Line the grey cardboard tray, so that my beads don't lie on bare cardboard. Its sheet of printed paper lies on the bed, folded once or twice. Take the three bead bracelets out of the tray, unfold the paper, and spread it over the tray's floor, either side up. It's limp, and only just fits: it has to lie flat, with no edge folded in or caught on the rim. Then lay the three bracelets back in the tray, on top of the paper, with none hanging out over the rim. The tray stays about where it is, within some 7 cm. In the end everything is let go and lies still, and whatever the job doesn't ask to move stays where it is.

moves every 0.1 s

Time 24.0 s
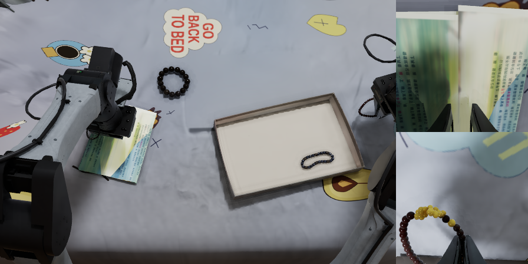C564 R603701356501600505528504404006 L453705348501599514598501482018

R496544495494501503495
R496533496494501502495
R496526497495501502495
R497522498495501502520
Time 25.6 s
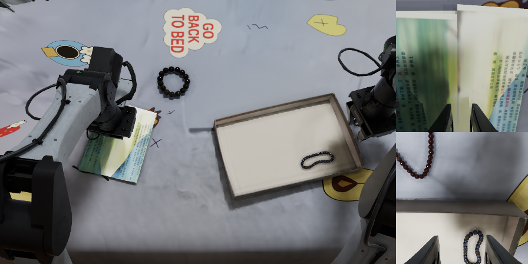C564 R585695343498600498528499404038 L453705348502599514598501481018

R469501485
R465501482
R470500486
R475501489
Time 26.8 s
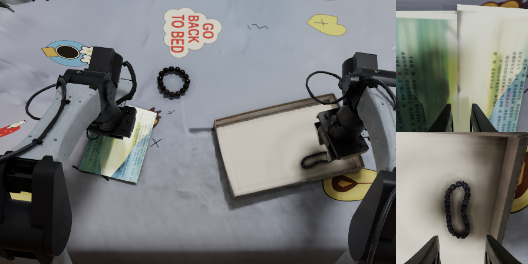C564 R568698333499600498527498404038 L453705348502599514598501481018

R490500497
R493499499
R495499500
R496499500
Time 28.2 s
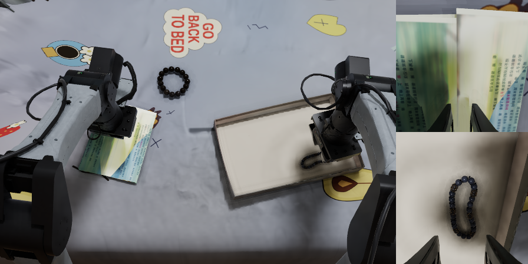C564 R566700334499600502526502404038 L453705349502599515598501481018

R501520499 L502508498
R501520498496501500500 L501508499
R501521498496500500500 L500508499
R501522498496500500500 L500509500
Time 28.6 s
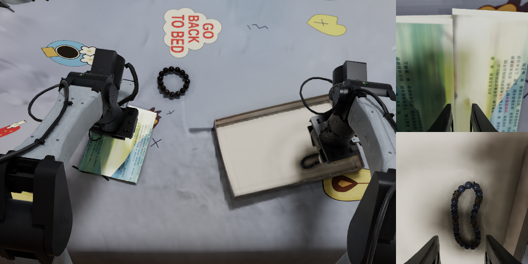C564 R566704334500600504525504403038 L454706349502599516598501481018

R500522497495500501500 L500509499
R500520497495500501500 L500509499
R500520497495500500500 L500510499
R500520497496500500500 L500510499
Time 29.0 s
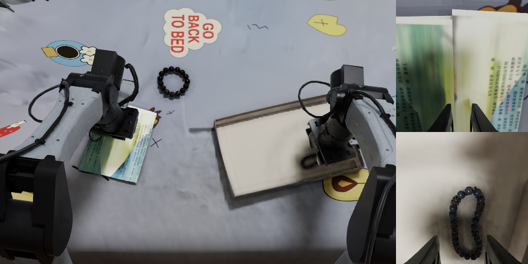C564 R566707334500600503525503403038 L454707349502599516598501481018

R501520497496500500500 L500510499
R501516496495500501500 L500510498497499501500
R501513496495500501500 L500510498497499501500
R501512497495500500500 L499510498497499501500
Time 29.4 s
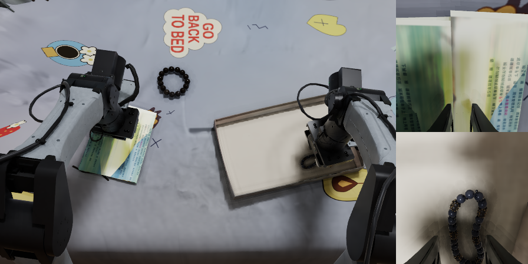C564 R566709334500600503525503403038 L454707349502599516598501480018

R501511497496500500500 L499510498497498501500
R501511497496500500500 L498508499
R501511497496500500500 L499505499
R501509497496500500500 L499502500
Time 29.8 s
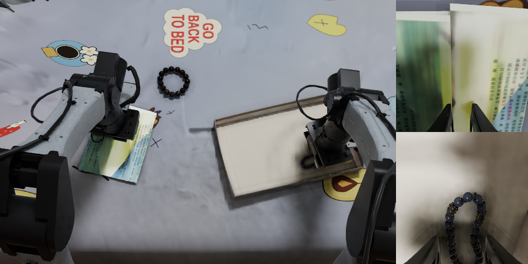C564 R566711334499600501525501403038 L454709349502599514598501482017

R501505498
R501502499
hold
hold
R501501499499500500462
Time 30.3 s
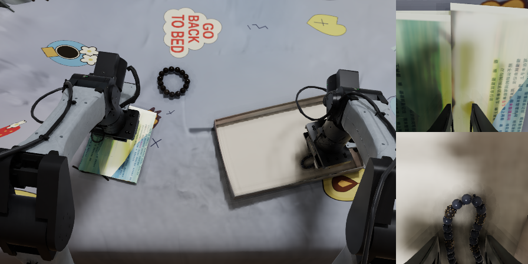C564 R566711334499600500525501403026 L454709349502599514598501482017

R501502500500500500462 L500501500
R502502499499500500487 L500501500500500500483
R502501499499500500493 L500501500500500500483
R502501499499500500493 L500501500500500500493
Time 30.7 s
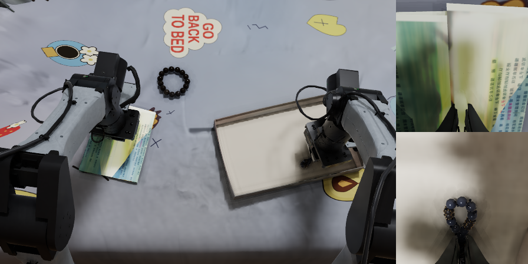C564 R566711334499600501525501403008 L454709349502599514598501482008

R501501499500500500493 L500501500500500500493
R501488499 L501494500500500500493
R501477499 L501488500
R501472502 L502486500
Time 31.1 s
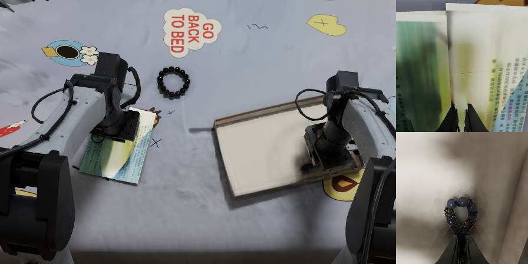C564 R566711331498600495525496403008 L454709348502599513598501482008

R503467513506500499493 L502482504
R503467512506500499493 L502479508504500499493
R503468511507500499493 L502478510505500499493
R503470511507500499493 L502477510505500499493
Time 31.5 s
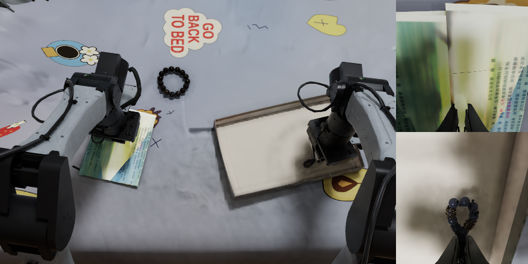C564 R566705331498600493525494403008 L454709347501599510598501482008

R502471511508500499493 L503478510505500499493
R502471511508500499493 L503478510505500499493
R502472510508500499493 L503478510506500499493
R502471510508500499493 L502478509505500499493
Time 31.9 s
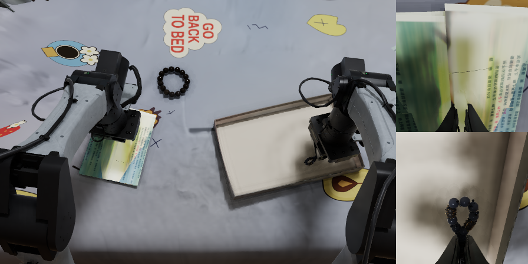C564 R566702332498600493525493403008 L455708347501600510598500482008

R502471510508500499493 L502478509505500499493
R502474510508500499493 L502478510506500499493
R502477509509500499493 L502480510506500499493
R502479508508500499493 L501480509506500499493
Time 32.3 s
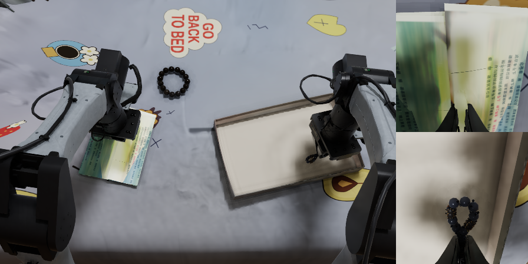C564 R566700332498600493525494403008 L455707347501600509598500482008

R502479508508500499493 L501480509506500499493
R502479508508500499493 L501481509505500499493
R502479508508500499493 L501482508505500499493
R501482507507500499493 L501486505504500499493
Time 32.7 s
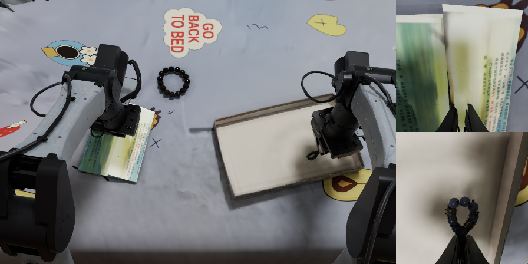C564 R566697334499600497525498403008 L455704349502599513598501482008

R500488504505500499493 L500491502
R500495501 L500497501
hold
hold
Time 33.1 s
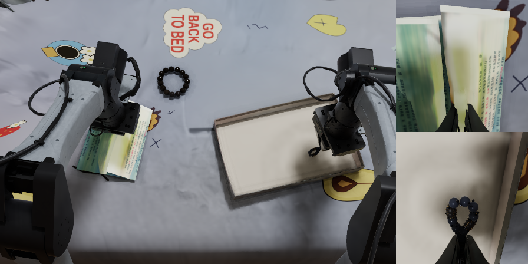C564 R566695334499600500525500403008 L455702349502599515598501482008

hold
R515501503 L501488499
R530501505 L502476498500498500493
R526501505 L502479501
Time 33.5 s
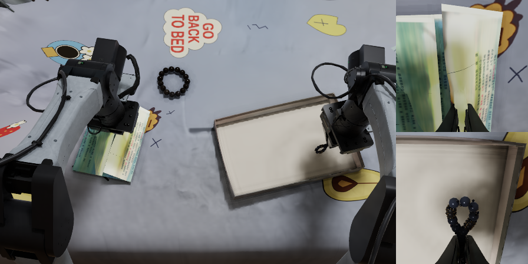C564 R572693336500600503524503403008 L455698348502599512598500482008

R529506505497498501493 L504477502503498500493
R532511505496498501493 L504476500
R540512508496498501493 L505473500
R528511504496498502493 L504480502
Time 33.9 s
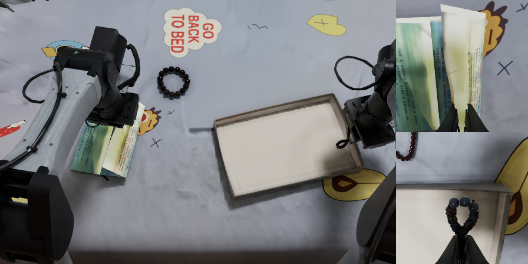C564 R583692338501600503523503403008 L456690348502599513599501483008

R527510505497497502493 L504480501502498500493
R531510506497497502493 L505478498
R540511508497497502493 L506473499
R528513504497498502493 L505481502
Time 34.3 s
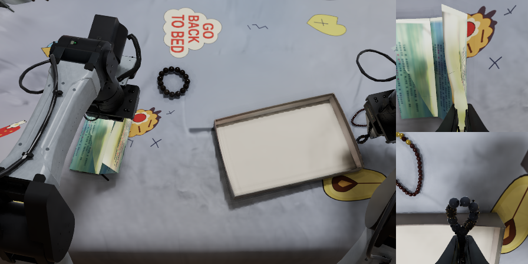C564 R594692340501600503523502403008 L458682348502599514599501484008

R524522504497497502493 L505481501501497500493
R526529505497497502493 L506479498500497501493
R527533506497497502493 L508478500500497500493
R520543504497498502493 L510475501500496500493
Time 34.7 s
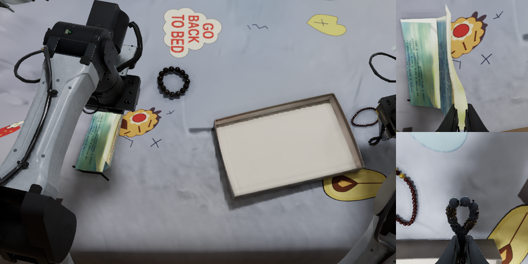C564 R602697342501600502524502403008 L459671346502599516599500486008

R509547502498498502493 L512474500499496500493
R500546498497498502493 L515473502503496499493
R494545491494499504493 L516476503507495498493
R494536491493499504493 L510488502505496499493
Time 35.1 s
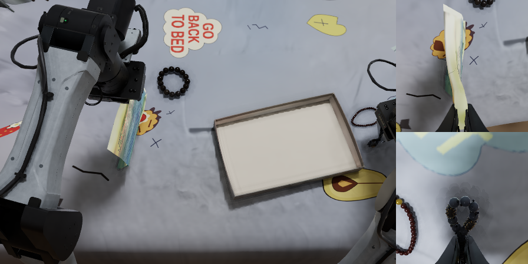C564 R604705344502600504525504403008 L464660346503598522599499489008

R495527492494499504493 L508488500505496499493
R496523493495500504493 L507482499506496498493
R496522494495500503493 L507477498508497498493
R495522494495500503493 L506479498507497498493
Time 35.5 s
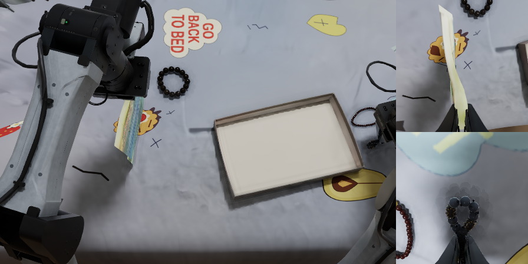C564 R604706343502600504525503403008 L467655346504596528600498491008

R496522494495500503493 L504484498506498498493
R496519493495500503493 L504489499504498499493
R497511496498500502493 L504491499503498499493
R499503499 L504491500503498499493
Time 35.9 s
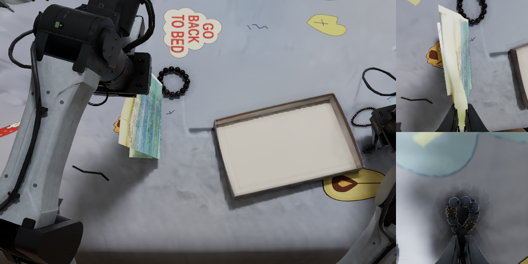C564 R603711342500600500525500403008 L468651346506594532600497493008

R499503499 L503492499503498499493
R498503499 L503492499503499499493
R498502498 L502493499503499499493
R498503498 L502495500
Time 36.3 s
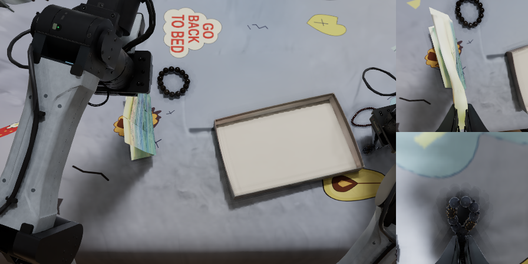C564 R604711342500600500525500403008 L469648345507593535600495494008

R498502498 L501497500
R498502498
R498502498
R498503498
R498503498
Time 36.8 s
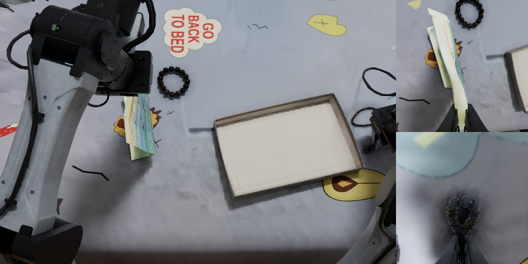C564 R604711342500600500525500403008 L469648345507593535600495494008

R498502498
R498502498
R498503498
R498503498
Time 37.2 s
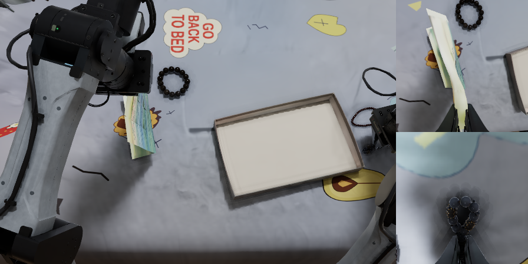C564 R604711342500600500525500403008 L469647345506593536600495494008

R498503498
R498503498
R498501498499500501532 L501497497501500500493
R498500498499500501532 L501493494502500499493
R498501499500500501520 L502489491503500499493
R498501499 L501489490503500499493
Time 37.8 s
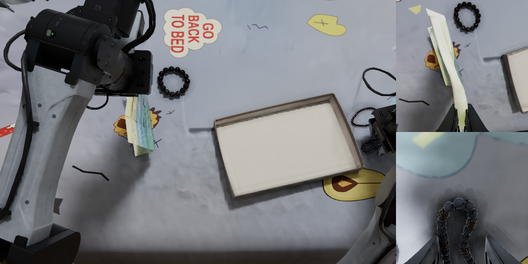C564 R604711342500600500525500403038 L470644343508592540600494493008

R498486499 L501491491502500499493
R498471500 L501493491502499499493
R499468502 L501497494
R498458509505498498488 L501498494500500500493
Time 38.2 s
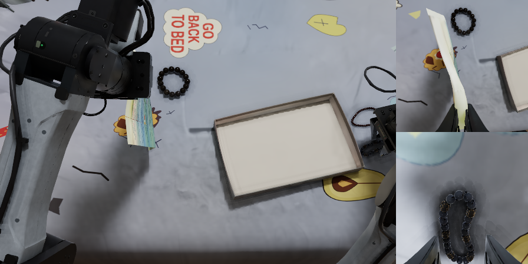C564 R603707340498600496525496403035 L470640341509589544600493493008

R492453505505496499487 L500499494500500500493
R491449505506496498494 L500499494
R482452506508488497500 L500496492501500499493
R472457504509481497500 L501495491501500499493
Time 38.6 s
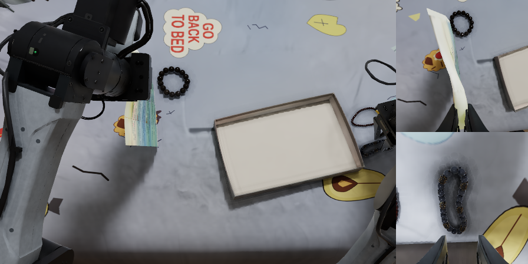C564 R599699339498600495531496405026 L471637339511588546599492493008

R462464499507475498500 L501495490501500499493
R456472491504474499500 L502496491501500499493
R467480492503480500500 L501500494
R467481492503480500500 L500505497
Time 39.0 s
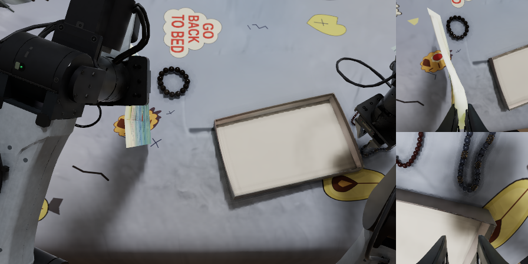C564 R588693337499600497552498414026 L471633336513586550599490492008

R464480490503479500500 L500508500497499501493
R469481492503482500500 L500509501497499501493
R467479492504480500500 L500509501497500501493
R464480489503479500500 L500509501497500501493
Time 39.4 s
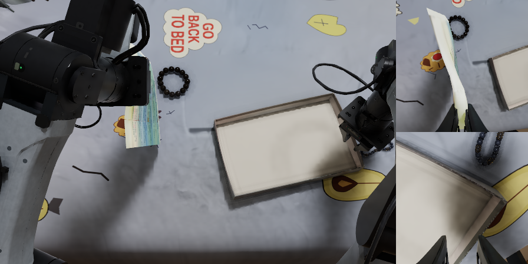C564 R578691334499600497567498426026 L471633336512586550599490493008

R468482490503482500500 L500508501497500501493
R469482491503483500500 L500506501
R472483490503484501500 L500504501
R471484490502484501500 L500504501
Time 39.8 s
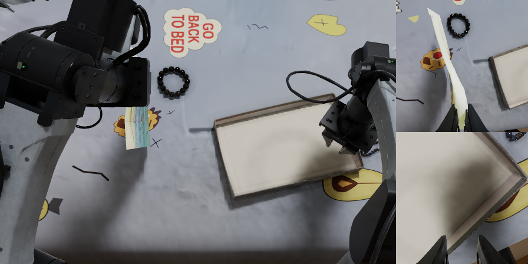C564 R569689332500600497579499439026 L471634336512586549599490493008

R477485491503487501500 L500503501
R480486493503489501500 L501503501
R483486493503490501500 L501503501
R483486493503491501500 L501503501
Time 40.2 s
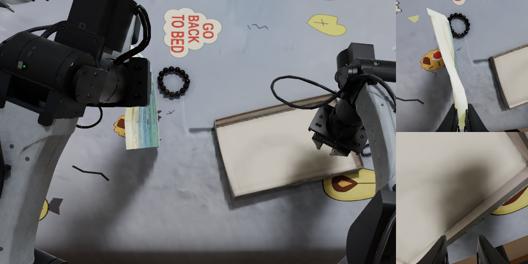C564 R564688330500600497586499448026 L471634336512587549599490493008

R485487493503492501500 L501503501
R486487493503493501500
R486488493502494501500
R486487494502494501500
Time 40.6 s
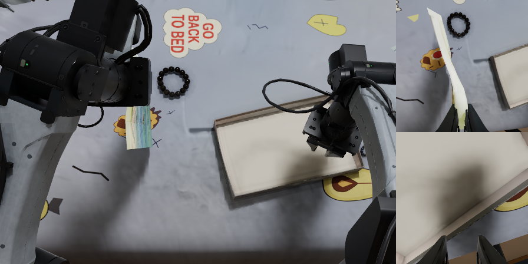C564 R561687329500600497589499454026 L472635336512587548599490493008

R487488494502494501500
R491488495503496501500
R493488496503497501500
R495488496503498501500
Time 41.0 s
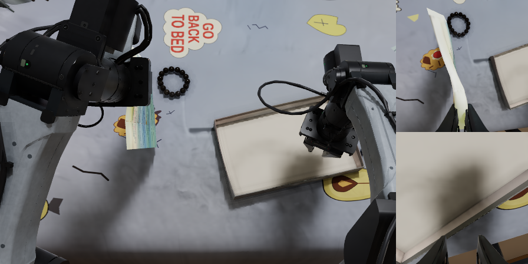C564 R560687329500600497590499456026 L472635336512587548599490493008

R495489496503498501500
R495489496503498501500
R495489496503498501500
R495491497
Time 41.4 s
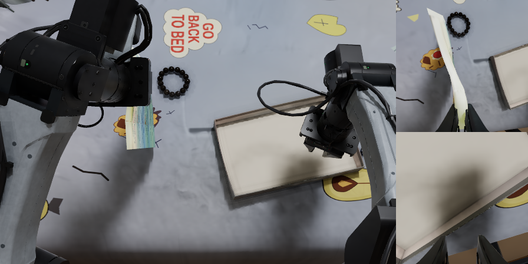C564 R559685328500600499590500457026 L472635336512587548599490493008

R496495498
R497499499
hold
hold
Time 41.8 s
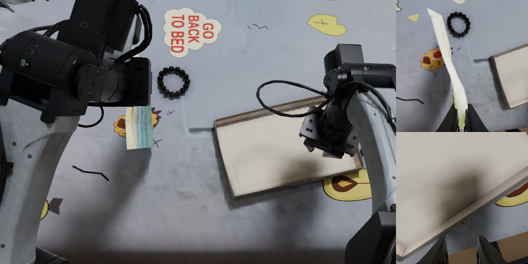C564 R559684328500600500591500458026 L472635336512587548599490493008

hold
hold
hold
hold
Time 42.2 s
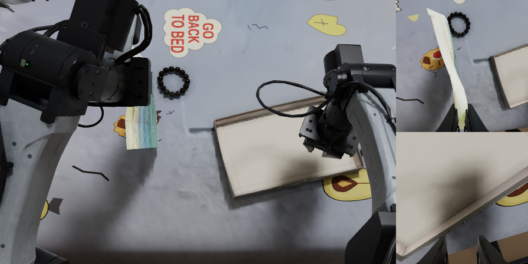C564 R558684328500600500591500458026 L472635336512587548599490493008

hold
hold
hold
hold
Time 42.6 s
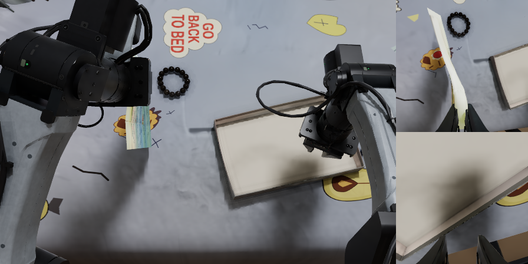C564 R558684328500600500591500458026 L472635336512587548599490493008

hold
hold
hold
hold
